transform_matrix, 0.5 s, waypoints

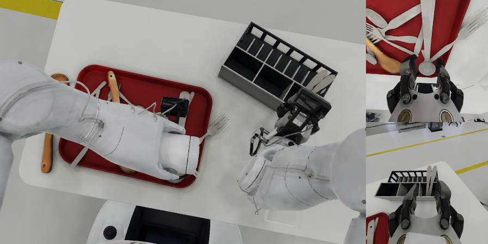R 476 -260 200, 89 -32 -33, -35 -94 -1, 44. L 316 25 67, 17 2 -98, 11 -99 0, 44. Camera 227 -11 998, 16 4 -99, 22 -98 0
right matrix: 0.310 -0.346 0.885 0.476 -0.126 -0.938 -0.322 -0.260 0.942 -0.012 -0.335 0.200; gripper: 0.044
left matrix: 0.979 0.106 0.173 0.316 0.103 -0.994 0.022 0.025 0.174 -0.004 -0.985 0.067; gripper: 0.044

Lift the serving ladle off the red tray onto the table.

right matrix: 0.321 -0.353 0.879 0.465 -0.135 -0.935 -0.327 -0.256 0.938 -0.014 -0.348 0.214; gripper: 0.046
left matrix: 0.981 0.103 0.164 0.315 0.101 -0.995 0.019 0.025 0.165 -0.002 -0.986 0.067; gripper: 0.045
